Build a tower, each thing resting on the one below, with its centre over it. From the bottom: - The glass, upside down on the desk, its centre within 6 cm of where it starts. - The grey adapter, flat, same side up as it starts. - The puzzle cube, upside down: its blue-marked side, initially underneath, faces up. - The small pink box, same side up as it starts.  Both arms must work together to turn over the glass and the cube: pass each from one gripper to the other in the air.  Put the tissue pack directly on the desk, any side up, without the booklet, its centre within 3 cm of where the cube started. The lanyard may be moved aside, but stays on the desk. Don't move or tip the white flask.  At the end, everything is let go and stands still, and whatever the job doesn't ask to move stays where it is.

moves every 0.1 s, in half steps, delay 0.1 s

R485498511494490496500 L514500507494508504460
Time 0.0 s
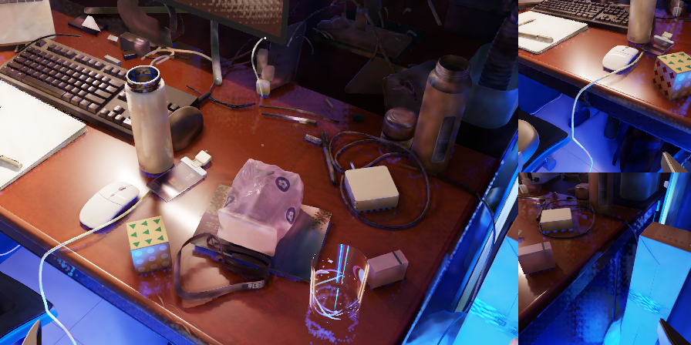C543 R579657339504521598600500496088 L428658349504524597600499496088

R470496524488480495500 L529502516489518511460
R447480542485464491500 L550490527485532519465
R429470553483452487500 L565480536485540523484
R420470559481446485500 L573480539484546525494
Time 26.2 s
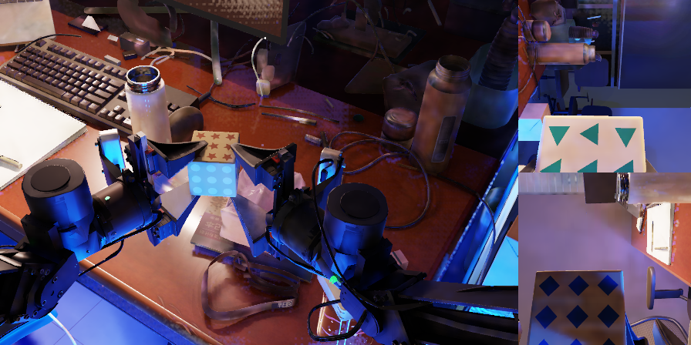C543 R497624381433498574498600501082 L490622384574500567500400500056

R483500517 L502492498
R494502506 L502492498
R498502500498500498460 L502492496
R498502500498500498460 L502492496
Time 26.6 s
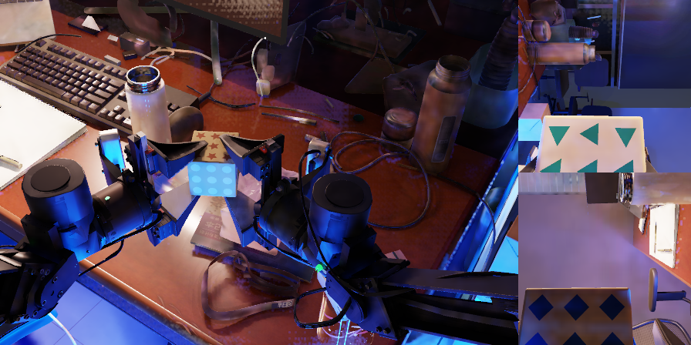C543 R494623384433497574498600502075 L490622384574500567500400500056

R498502500498500498473 L502492498
R500506500498500498485 L502490498
R498506500498500498485 L502490498
R500506500498500498485 L502490496
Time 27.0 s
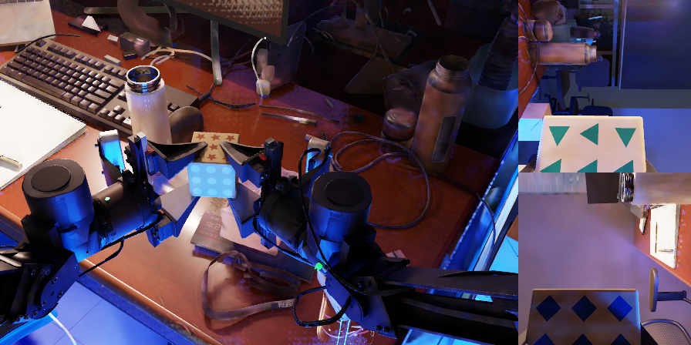C543 R494623384433497574497600502056 L490623384574500567500400501056

R500506500 L502488496504502500533
R498506500 L502488496504502500533
L502492498502502500523
L502496498502502500505
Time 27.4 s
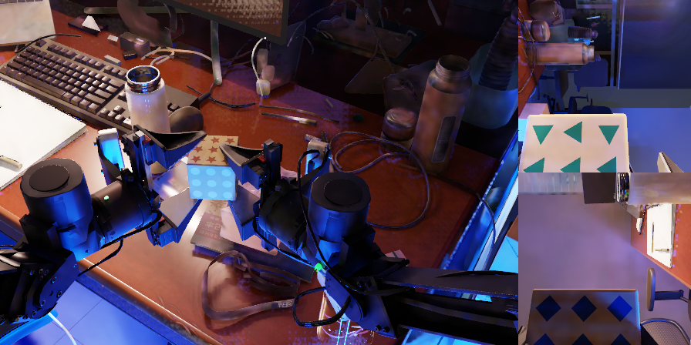C543 R494624384433499574498600500056 L490622384574499567499400500086

R500496498 L478496475
R500496498 L455498455
R500496498 L436504444506504506460
R500496498 L428514441509508511460
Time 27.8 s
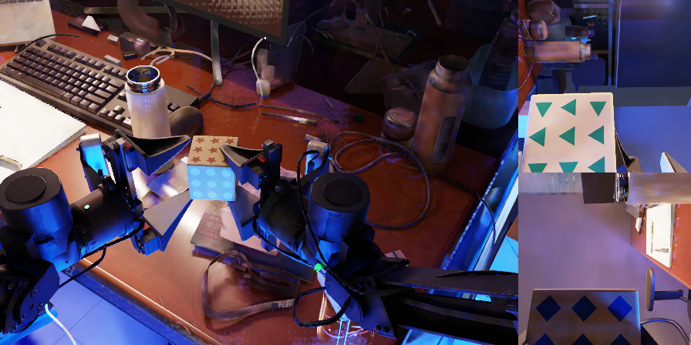C543 R494624384433499574498600500056 L484620378574498567499400498081

R514500495503498488490 L458528477526518526463
R525502488506496474490 L493542513539526538483
R539502479511490455490 L508548532545530543494
R548506475512488443490 L508536532553530541500
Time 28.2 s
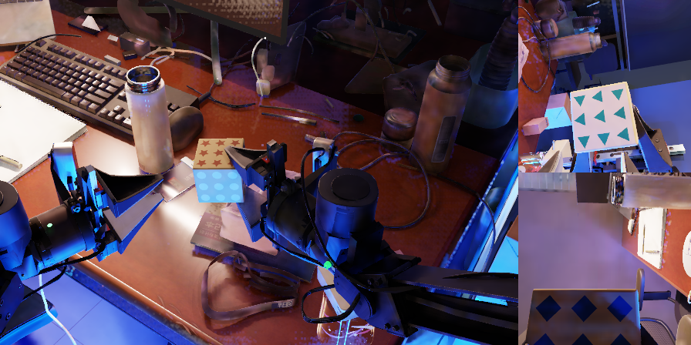C543 R497624383432504573509600502056 L477626376581501559514403482038

R550512471512486435490 L508534534555530540500
R550514471512486435490 L508538534553530543500
R552514468514486435490 L508542534551528543500
R554516468512486433490 L506548534549528543500
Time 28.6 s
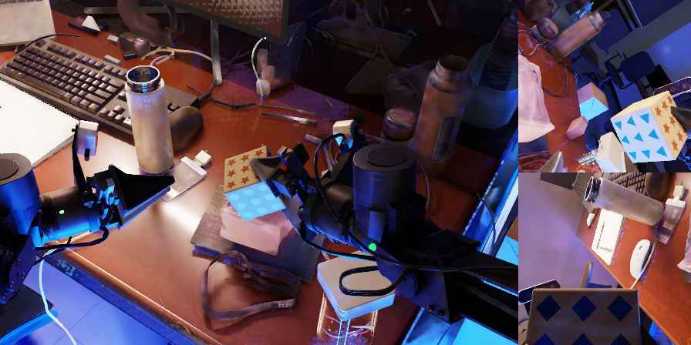C543 R508625379433526570545589510056 L478632384590505544530420448038

R556514470512486433490 L506550534549530543500
R558514470512486433490 L504550532549530543500
R560514470512486433490 L504552530547530543500
R560514470512486435490 L504554530545530541500
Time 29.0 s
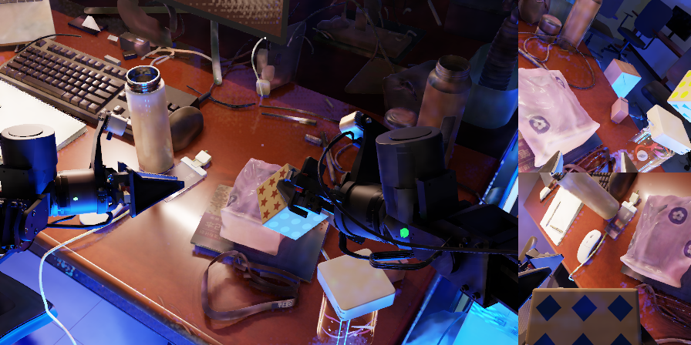C543 R518627373442547567575563521056 L479640392593518532536450421038

R560514472512486435490 L504554530545530541500
R560512472512488435490 L502554526545532541500
R560514472512488435490 L502552528547530541500
R560518472512488435490 L502552528547530541500
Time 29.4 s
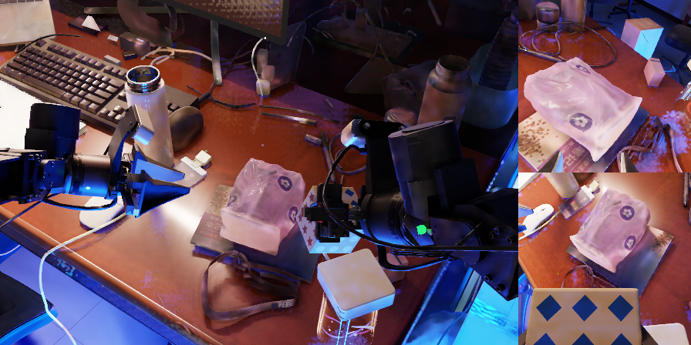C543 R529629368459563567591527530056 L479648401591534523529486405038

R543540481507490455490 L504552528545530541500
R525558490504494474490 L504550528545530541500
R508558497501496488490 L502550528545530541500
R502538502 L502548530543530541500
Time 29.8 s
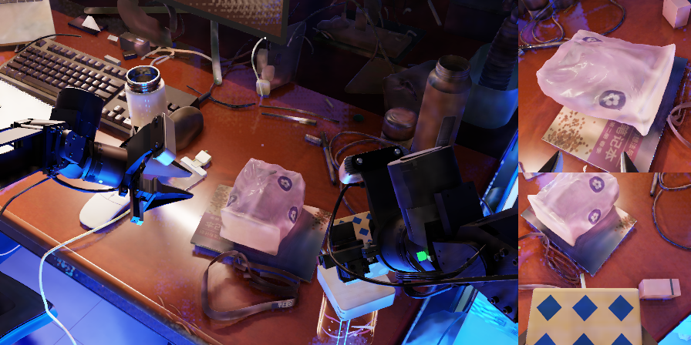C543 R537637365473570566593502536056 L480656408584551521511522403038

R500528504 L501540522534524534500
R500528502500500500490 L501532514526520526500
R500514502 L500518504513512513500
R500504502 L500510496502506506500
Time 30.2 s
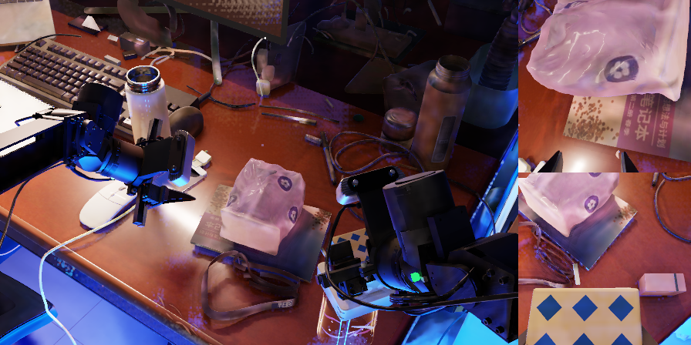C543 R537644365473570567593501536056 L481663414575562523491544411038

R500500500500500500532 L499506492
R500500498500500500532 L499504492
R500502498500500500523 L501504492
R502502498500500498505 L501506492
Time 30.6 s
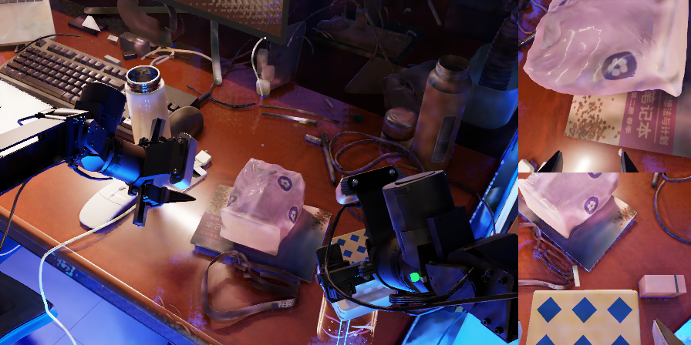C543 R537643365473569567593501536084 L481663414574563523489546412038

R511482477 L501506492
R517462455 L501506492
R521440451496494498500 L501506492
R521434457494488494500 L501504492
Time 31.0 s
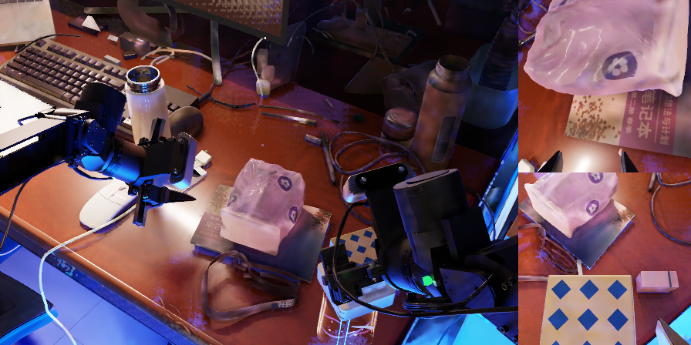C543 R538637361473568568593500537087 L481663414574563523489545412038

R499446516491468489500 L501504492
R479464574489450483500 L501506490
R465484603487440483500 L499506490
R463490603487436483500 L499506492
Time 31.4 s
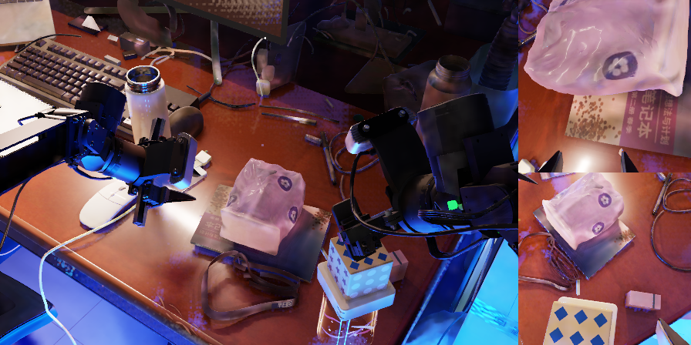C543 R538625370465572560584496554087 L481663414574563523489546412038

R464528595487436483500 L501506490
R468564586487440483500 L501504490
R473596570487448487460 L501506490
R476606560489456491460 L501506490
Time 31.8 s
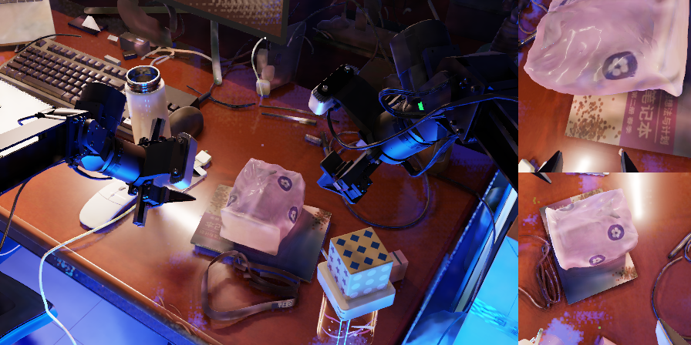C543 R532631392455579541559493580080 L481663414574563523489546412038

R479612549491462493460 L501506492
R479614543492466495460 L501504492
R484594529494474496460 L501506490
R487574519494482498474 L501506490
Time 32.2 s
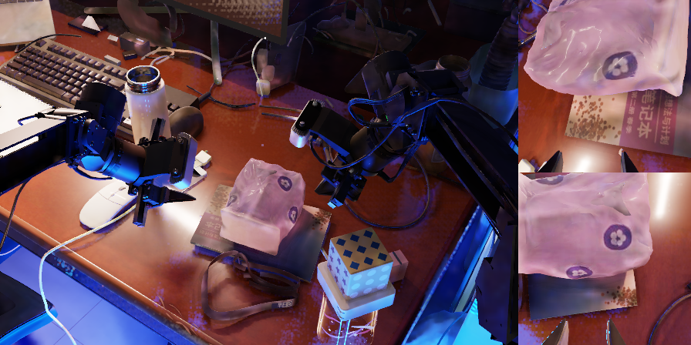C543 R529653403452584526540494591016 L481663414574563523489546412038

R490534507498488502494 L501506492
R494510496498494504500 L501506492
R495498492 L499506492
R497498490 L499506492
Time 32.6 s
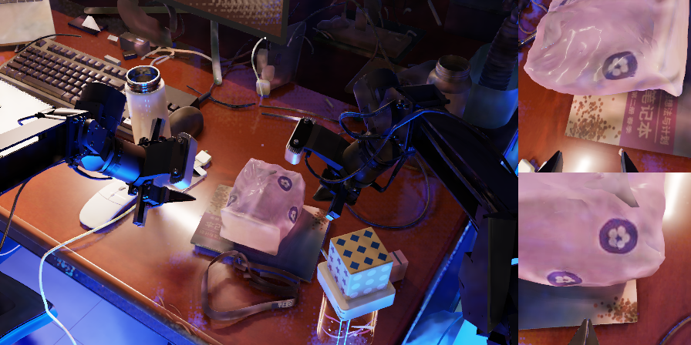C543 R528661406452585524535494593000 L481663414574563523489546412038

R497496490 L501506490
R497496490 L501506490
R497494490 L501504492
R497494490 L501506492
R497494490 L501506490
R497496490 L501506490
R497496490 L501504492
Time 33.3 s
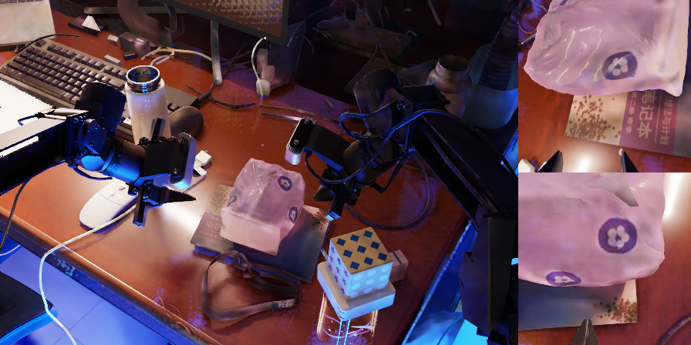C543 R528661406452584523535494593000 L481663414574563523489546412038

R497496492 L501506492
R497496492 L501506490
R497498492 L501506490
R497498492 L501504492
R491516493 L516522495
R486536493 L530538500494500498500
R480552497 L542552505492500499500
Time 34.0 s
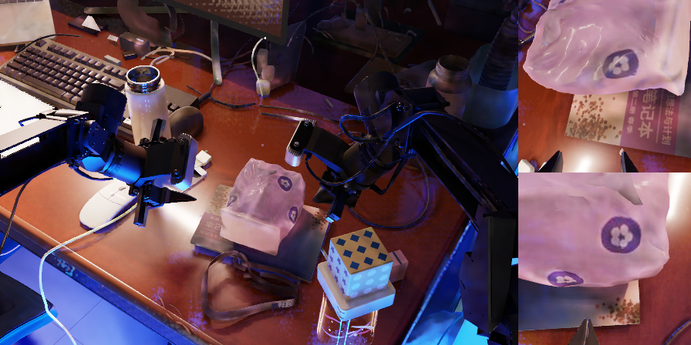C543 R527663406451584523535495594000 L482664415574563524489546412038

R478554501 L548554505492500499500
R482550503 L542542505494500498500
R484546503 L538530505
R482526503 L530514500
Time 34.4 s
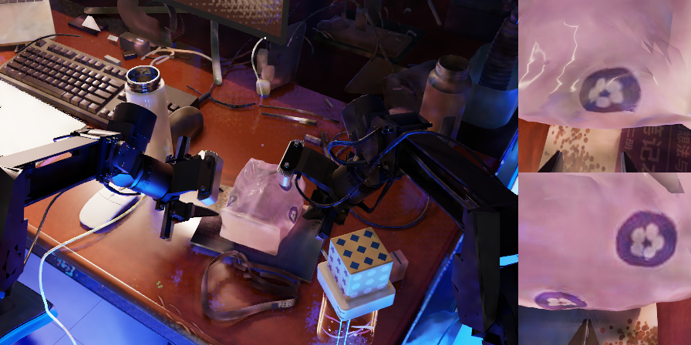C543 R524672406451584523534494594000 L490674416574563522488544411038

R480514501 L524506492
R478506501 L519502491
R478504503 L519502489
R476502500 L523500484
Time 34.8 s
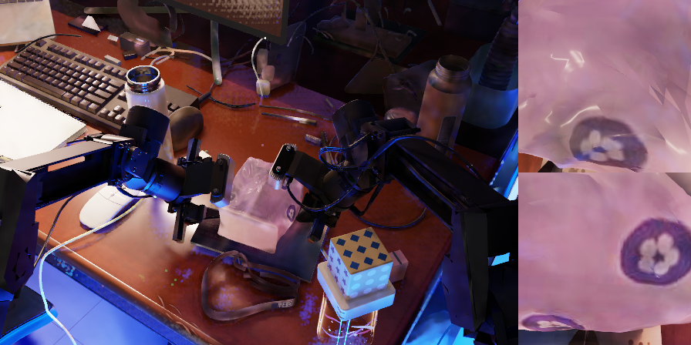C543 R522674408451584523534494594000 L493675417574564523490545411038

R472502498 L529500478494502496500
R476500498 L527496478496504496500
R478498495498496504500 L523494478496506494500
R482480493498496504500 L522474476494508494500
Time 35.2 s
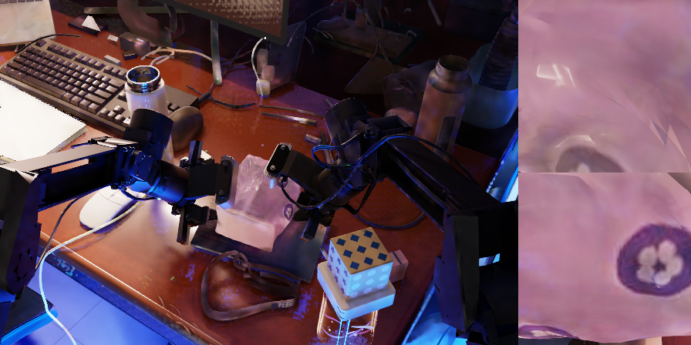C543 R520675409453585523535494593000 L494676417572565526492545411038

R482462493498496506500 L520456477494508494500
R480448493498498506500 L519440477496508494500
R477446491498498506500 L517436477496508494500
R465456486500498504500 L502446474494508494500
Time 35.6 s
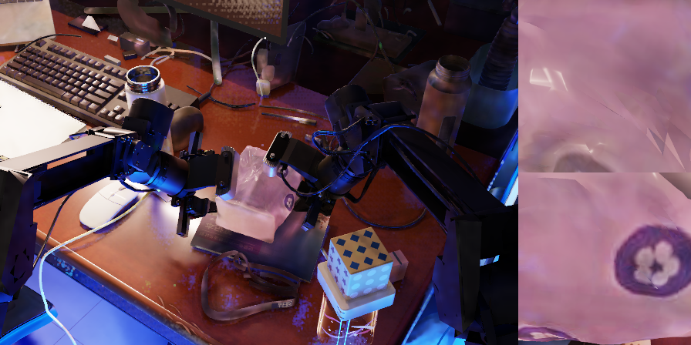C543 R520668409453585523535494593000 L494670417572565526492544411038

R453464481 L490454469494508494500
R430478477502500504500 L468468464493508492500
R416486471504500504500 L455478459495510492500
R408492472506502502500 L447488455495512490500
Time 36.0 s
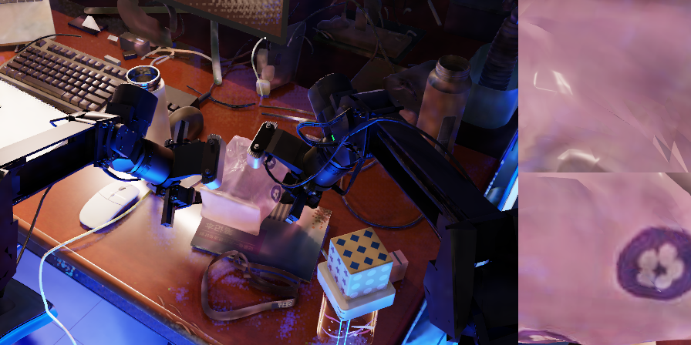C543 R513664406454585524536493593000 L487665415570567525492543410038

R408490474508504501500 L447488457495512490500
R410488478510504503500 L447486457497510490500
R412488478510504503500 L449486455495510490500
R412488478508504501500 L449486457495510488500
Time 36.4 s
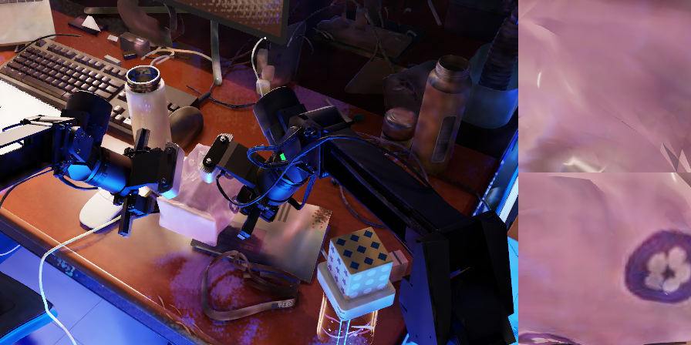C543 R498664402457586529538488592000 L473666411570567525492542410038

R412490478508506501500 L449488455495510488500
R412496478508506499500 L447490455493510490500
R412498478508506499500 L449490455493510490500
R418508479506506500500 L455500455493510488500
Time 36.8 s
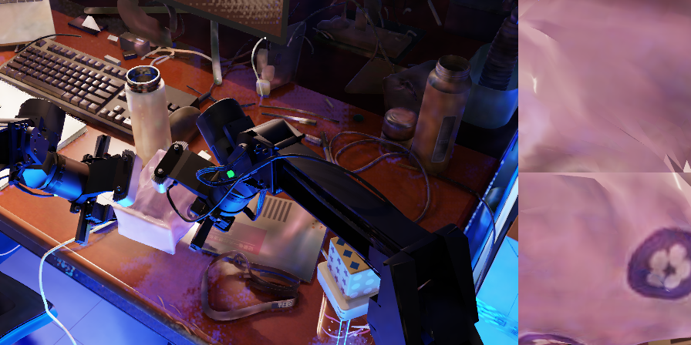C543 R483664397461585535540482590000 L458666407569568524491542410038

R424520479504504500500 L461510456495510486500
R451538487 L488526465495508486500
R474546496 L512536473495508484500
R488542505 L525534482497508484500
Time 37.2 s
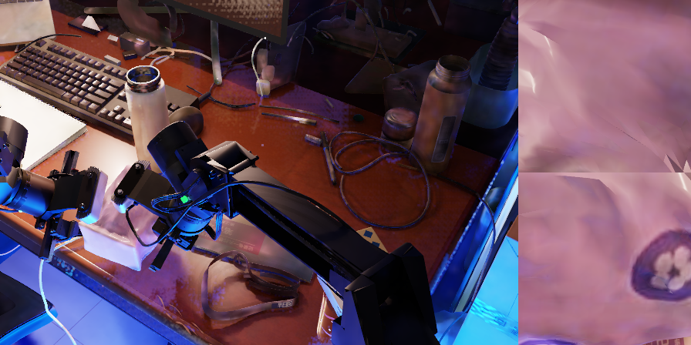C543 R473670394464586536541479589000 L447672402569569524490541409038

R486530505504502506500 L527530486495508484500
R486520507504502506500 L527522486495508484500
R486512505504500506500 L527518486497506484500
R502502498505500508500 L507506489495506486500
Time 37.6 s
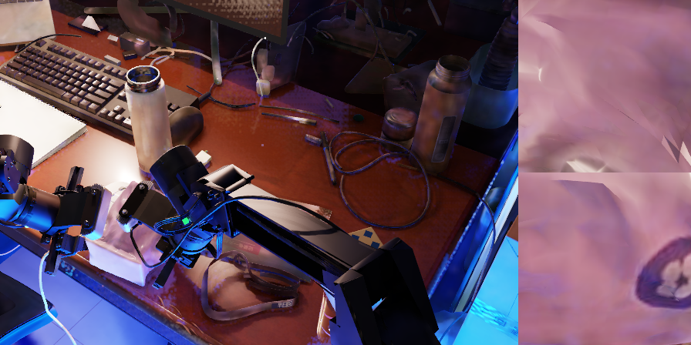C543 R473679394465586537542479589000 L448679403569568523489541410038

R520496493505500508500 L490498495495506486500
R529476488504500506500 L471492492493504490500
R533468488 L457484491493502492500
R536446476 L447460479493502492500
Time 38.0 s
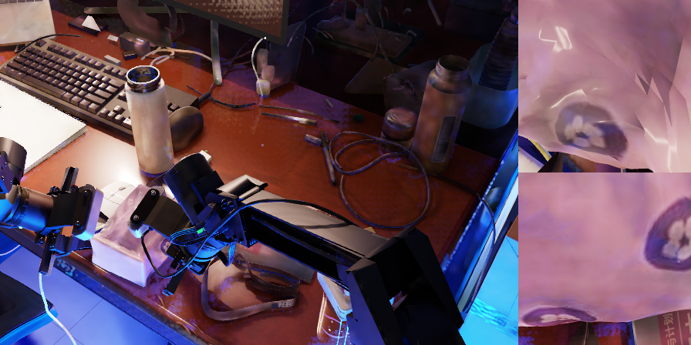C543 R478679392463585538543479588000 L444679404572566522489542410038

R540426467 L438442468491500493500
R555414486498494504500 L463428448489480485500
R573420509496490506500 L496418436488460477500
R590432530494488506500 L524416438490448471500
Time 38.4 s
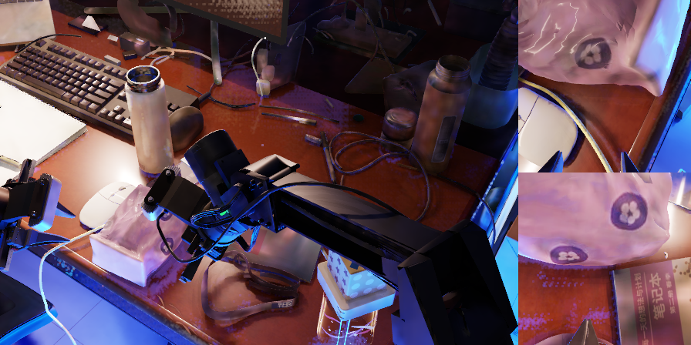C543 R485664389460583538541479589000 L433670398571565526498540408038

R597430542495486508500 L530420446490442469500
R595430542495482510500 L530424446488438467500
R591432536493480511500 L528426446486438467500
R600454523491478511500 L525430446486436469500
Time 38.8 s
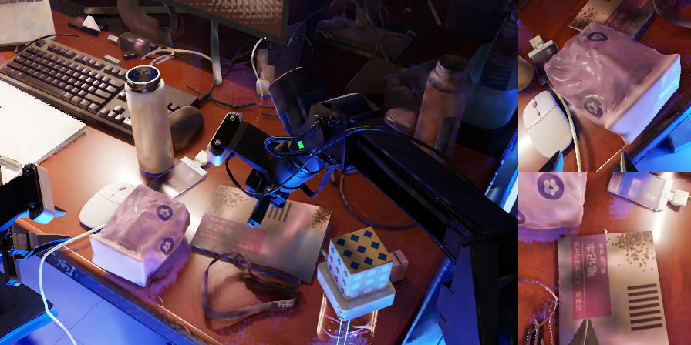C543 R505649400452580535537483591000 L438655386567555550537534413038

R611476509489476513500 L523432446484436469500
R618500490489476515500 L522434444484436469500
R619514478491476517500 L520438445484436467500
R612530463491476517500 L518444443484436467500
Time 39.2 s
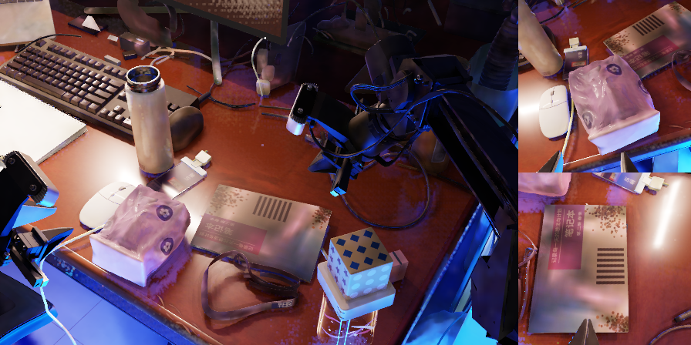C543 R528644403441577525528490595000 L443640375551548571572521434038

R607534455493476516500 L516448441482436469500
R599546447495476516540 L509468451480446475500
R594552442495476516540 L502480466483458479500
R588554440495478518540 L497496482487474489500
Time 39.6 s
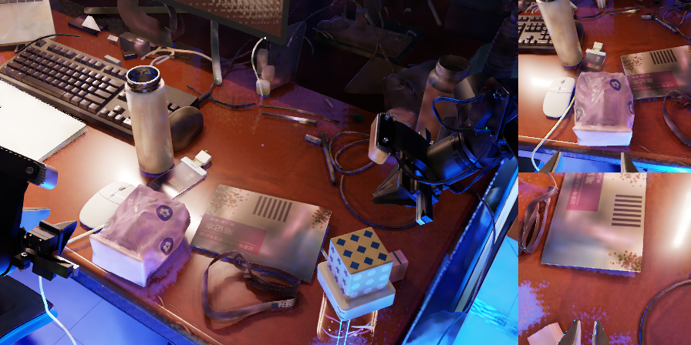C543 R550653396432572515517496598020 L448629365533546582592505461038

R584558438495480518531 L495504492492488495500
R565554446495484514518 L498508498494496498500
R545542455495488512507 L500506498
R516518473497492510500 L500504498
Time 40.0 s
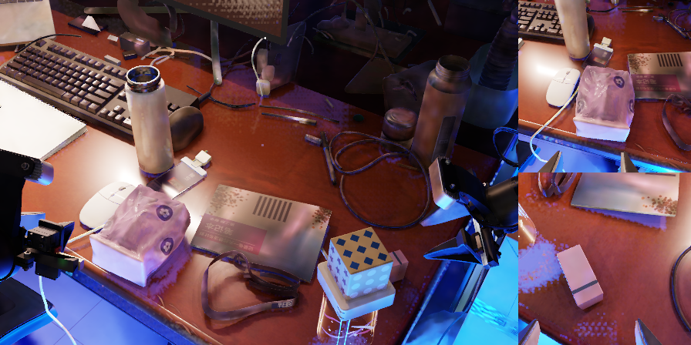C543 R567663387426567507508498600061 L447629364528548583595500468038

R499506482497496508500 L500504498
R491496489496498506500 L500504498
R491496491494500506500 L500504498
R491494493494500506500 L500504498
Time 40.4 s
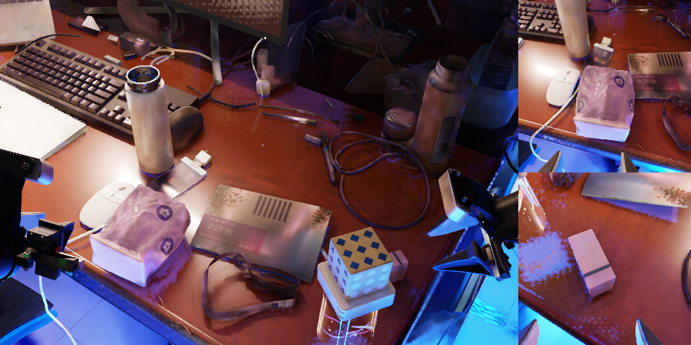C543 R569666385425566505505498600061 L447629364528548583595500468038

R491494493494500506500 L498502500
R491496491494500506500
R491498491494500504500
R491498491494500504500
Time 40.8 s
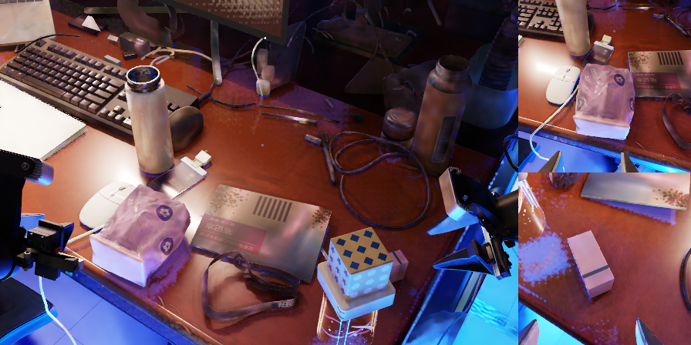C543 R568665385425566505505498600061 L447629363527549583595500469038

R493498490494500504500
R493498490494500504500
R493498490494500504500
R493498490494500504500
R475512492494502506500
R457524493492502507500
R444532500494502506500
R442532504496504506500
R450528503498504504500
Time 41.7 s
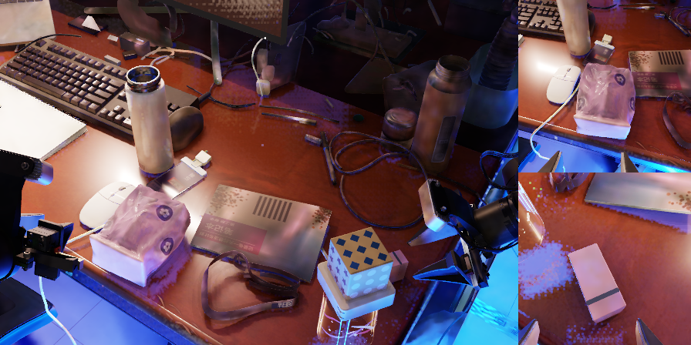C543 R561671384424565503504500600061 L447629363527549583595500469038

R458522505
R464518504
R468518502
R480508501
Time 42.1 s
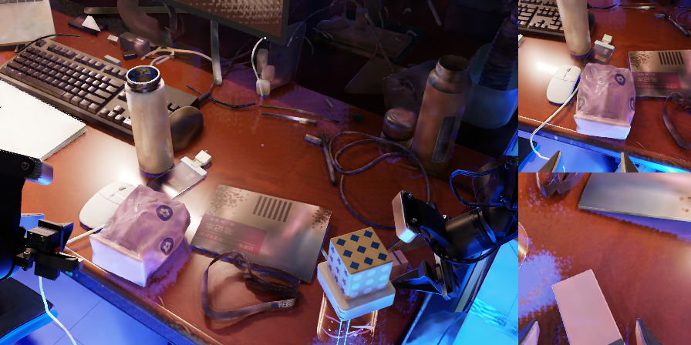C543 R553677385424565504505500600061 L447629363527549583595500469038

R490500499
R496496496496502504460
R496496496496502504460
R496496496496502504465
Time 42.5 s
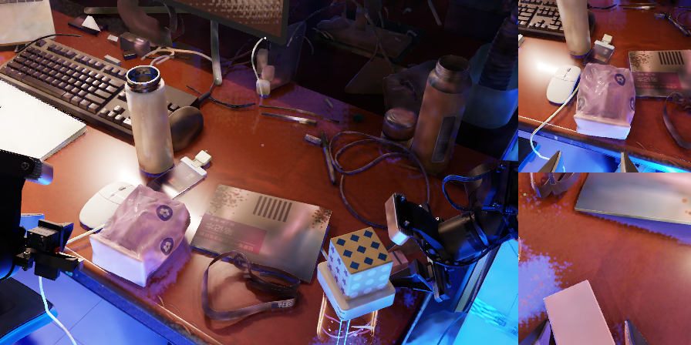C543 R552678386424565504505500600038 L447629363527549583595500469038

R496496496496500504484
R496496496496500504492
R496496494496500504494
R495470492496502504494
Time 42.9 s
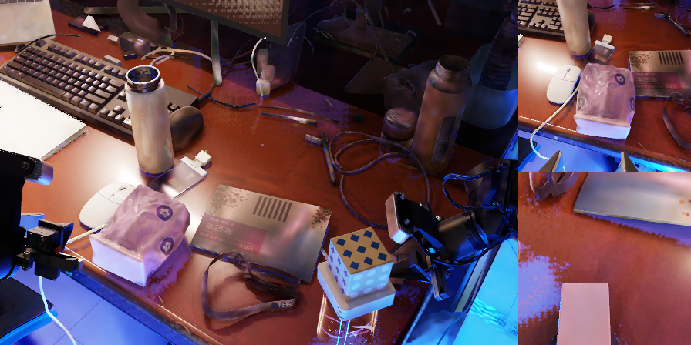C543 R552678386424565504506500600019 L447629363527549583595500469038

R497440492496502504494
R499412488498506504504
R501404482498510504500
R506396468494520504500
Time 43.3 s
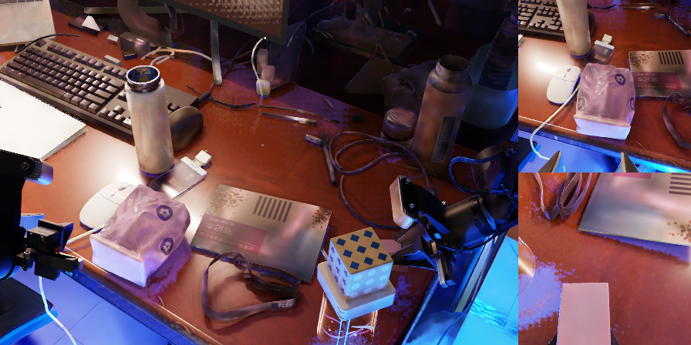C543 R552667385424565506507499600019 L447629363527549583595500469038

R511388455494526504500
R511378447494536504500
R508378445494544504500
R491392451494556504500
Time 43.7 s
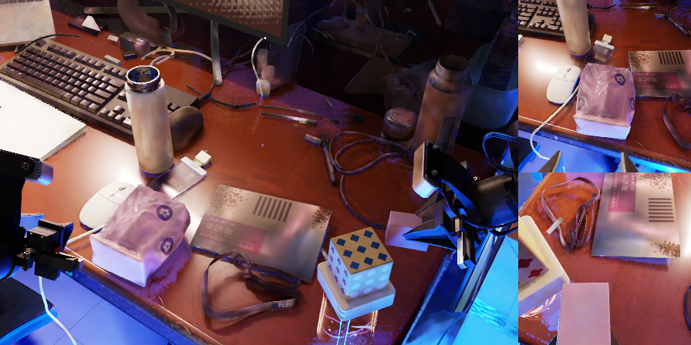C543 R554645377426564520525498597019 L447629363527549583595500469038

R475408458494566504500
R458430471494570506500
R453444481496574506500
R449458487496576506500
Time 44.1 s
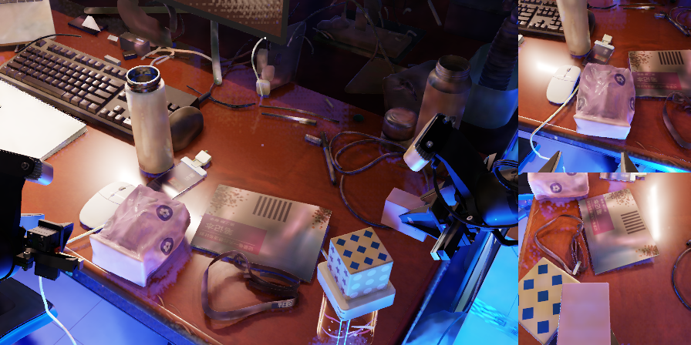C543 R548628367438564546559499581019 L447629363527549583595500469038

R449462489497578508500
R460490495497568508500
R472516498498560506500
R490538505500538504500
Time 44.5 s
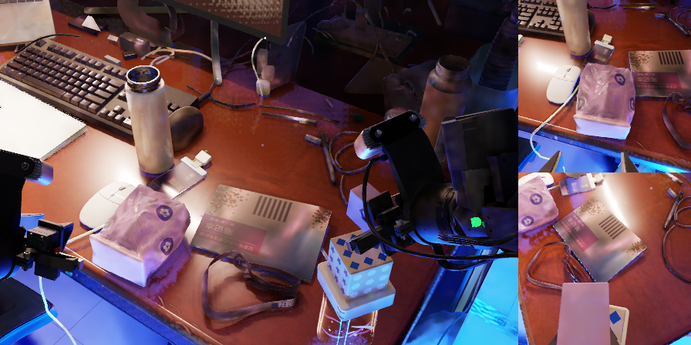C543 R537624363460564565586501551019 L447629363527549583595500469038

R503540510502520504500
R505534514504510502500
R503528512506506502500
R501512510506504502500
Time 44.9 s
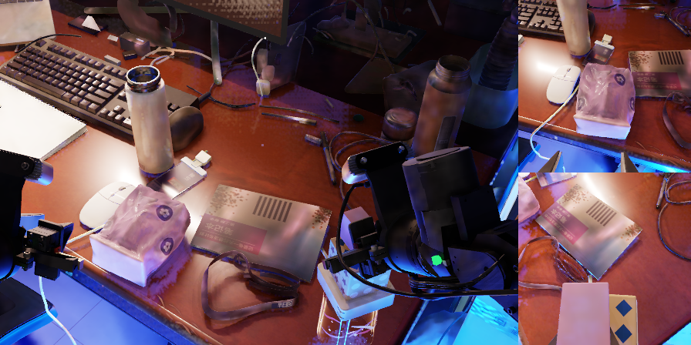C543 R536633363467565568591502542019 L447629363527549583595500469038

R501498510504504502500
R502496506502504502540
R502496506502504502540
R502496506504502500530
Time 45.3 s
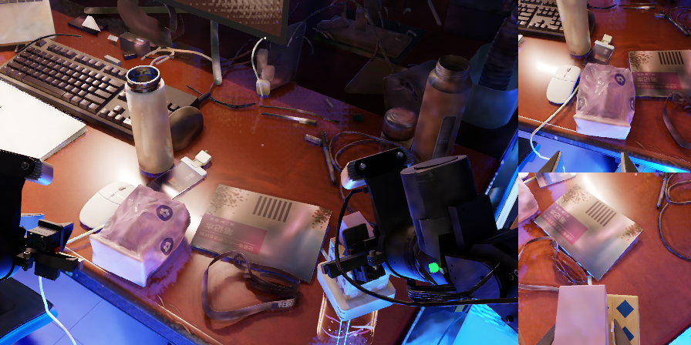C543 R536634363467564569591502541041 L447629363527549583595500469038

R502496506504502500511
R511482489
R518468473
R527454452
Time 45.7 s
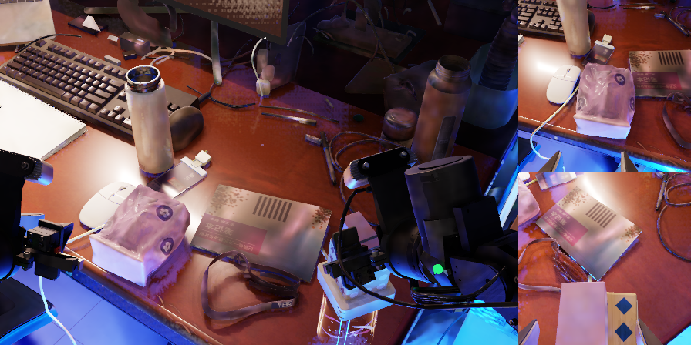C543 R537632361467563570591502541061 L447629363527549583595500469038

R530448442
R536456433
R537468427
R532482436
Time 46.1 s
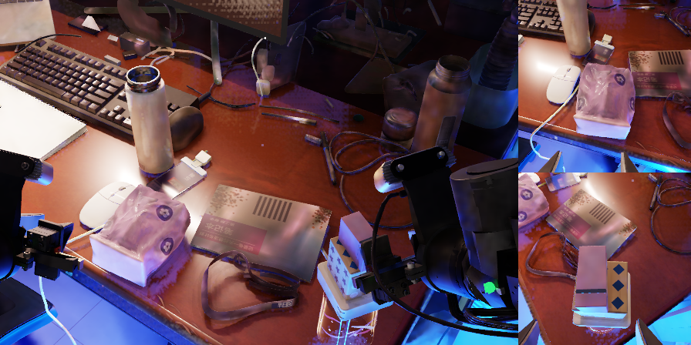C543 R542622350466562570591502542061 L447629363527549583595500469038

R527488450
R516496475
R510500493
R504500504
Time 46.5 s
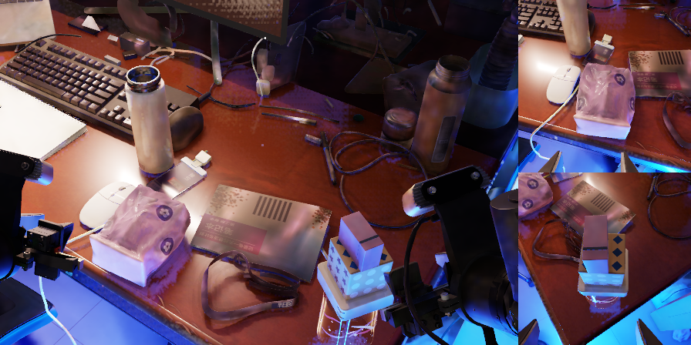C543 R545620341466563570591502542061 L447629363527549583595500469038

R504500506
R504500506
R502500506
R502500504
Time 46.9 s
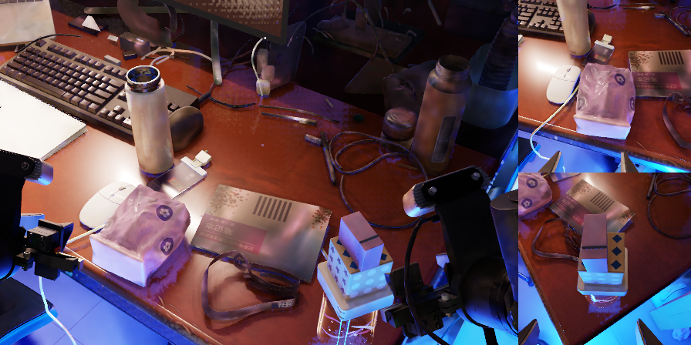C543 R546620341466563570591502542061 L447629363527549583595500469038

R502500504
R502500506
R502500506
R502500506
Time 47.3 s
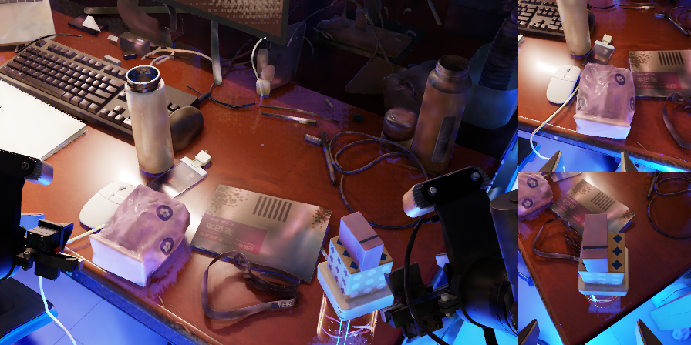C543 R545620341466563570591502542061 L447629363527549583595500469038

R504500506
R504500506
R502500506
R502500504
